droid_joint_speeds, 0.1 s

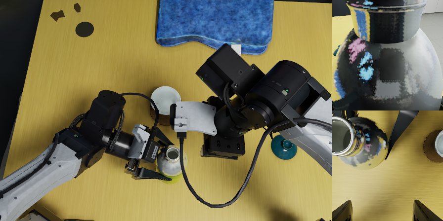R joints 48 99 109 -89 -15 -41, 195 -29 252, -7 32 -95, 100 2 -7, 57. L joints -29 78 35 -4 70 44, 164 37 163, -26 -93 -25, -97 26 1, 65. Camera 30 49 845, 35 0 -94, 4 -100 1

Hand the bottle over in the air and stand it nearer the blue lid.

[0.24, -0.06, -0.02, 0.14, -0.01, 0.24, 0.43, 0.00, 0.00, 0.00, 0.00, 0.00, 0.00, 0.39]
